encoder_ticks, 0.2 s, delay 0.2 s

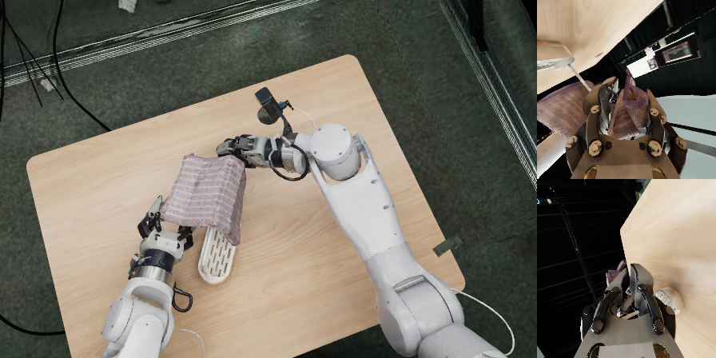R joints -52 -93 90 -52 -24 14 59, 630 -9 118, 50 78 -38, -20 -32 -93, 3. L joints 77 -61 -53 -93 -94 3 12, 549 111 122, 84 -46 -29, 54 69 48, 61. Camera 187 53 1156, 32 -12 -94, -35 -94 0
1460,992,3073,1454,1779,2212,2715,3,2920,1351,1444,991,983,2084,2186,61

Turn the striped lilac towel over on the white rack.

1460,992,3073,1454,1779,2212,2715,3,2934,1353,1510,1007,1230,1941,2147,0
